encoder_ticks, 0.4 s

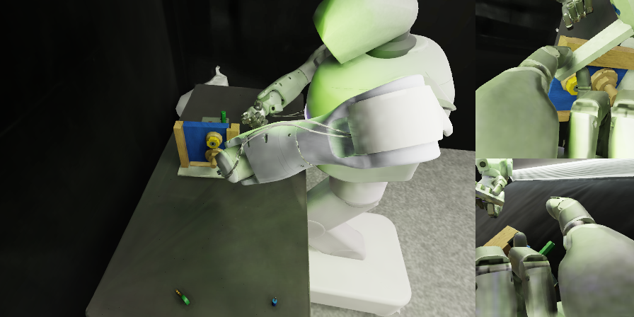R joints 19 -52 42 93 -8 41 5, 347 -112 205, -13 77 62, -48 -60 64, 42, tips -54 -65 201, -52 -116 200, -29 -73 101, -9 -76 96, 11 -84 87. L joints 145 -43 -75 106 14 22 -5, 389 112 252, -38 -87 -31, 52 7 -85, 15, tips -42 84 192, -43 108 193, -23 80 98, -2 81 92, 15 86 84. Camera 364 727 826, 4 -70 -72, -100 -5 0
2262,1454,2529,3105,1963,2511,2101,42,-54,-65,201,-52,-116,200,-29,-73,101,-9,-76,96,11,-84,87,3693,1559,1196,3251,2213,2295,1989,15,-42,84,192,-43,108,193,-23,80,98,-2,81,92,15,86,84

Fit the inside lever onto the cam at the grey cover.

2262,1465,2515,3105,2000,2535,2081,42,-54,-65,201,-52,-117,200,-29,-73,101,-9,-77,96,11,-84,87,3681,1554,1217,3264,2239,2294,2004,0,-42,84,193,-43,108,193,-23,80,98,-2,81,92,15,86,84
